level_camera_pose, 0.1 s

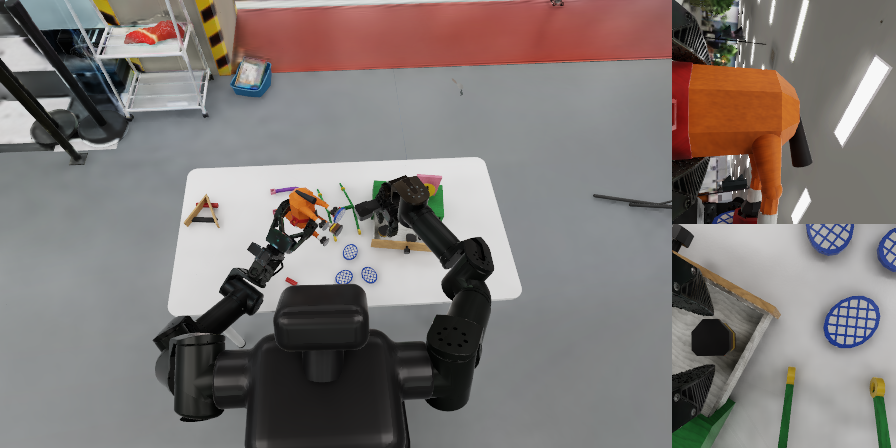R 178 1230 645, -3 100 -1, -42 0 91, 47. L -82 1014 618, 56 -40 73, 79 0 -61, 72. Camera 1280, 0 88 47, 100 0 0
R545808411497600499458500591047 L479754404556460573579500439072

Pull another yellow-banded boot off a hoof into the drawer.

R545808411497600498458500591048 L479754404556460573579500439031
